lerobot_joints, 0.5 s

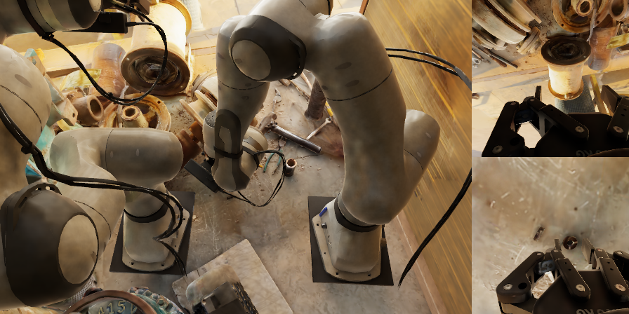R joints 55 39 6 -146 -4 185 104, 168 100 31, -6 4 -100, 62 78 -1, 37. L joints 1 -64 8 -161 5 127 7, 350 313 541, 48 0 -88, 1 100 1, 88. Camera -318 0 1049, 50 5 -86, 5 -100 -3
{"right_j1.pos": 55.0, "right_j2.pos": 38.7, "right_j3.pos": 6.3, "right_j4.pos": -146.0, "right_j5.pos": -4.3, "right_j6.pos": 184.7, "right_j7.pos": 103.8, "right_grip.pos": 42, "left_j1.pos": 1.4, "left_j2.pos": -63.8, "left_j3.pos": 7.6, "left_j4.pos": -161.5, "left_j5.pos": 4.8, "left_j6.pos": 126.5, "left_j7.pos": 6.7, "left_grip.pos": 100}

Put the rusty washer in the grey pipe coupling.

{"right_j1.pos": 55.8, "right_j2.pos": 41.9, "right_j3.pos": 5.4, "right_j4.pos": -144.2, "right_j5.pos": -3.9, "right_j6.pos": 186.5, "right_j7.pos": 103.6, "right_grip.pos": 0, "left_j1.pos": 1.4, "left_j2.pos": -63.8, "left_j3.pos": 7.6, "left_j4.pos": -161.5, "left_j5.pos": 4.8, "left_j6.pos": 126.5, "left_j7.pos": 6.7, "left_grip.pos": 100}
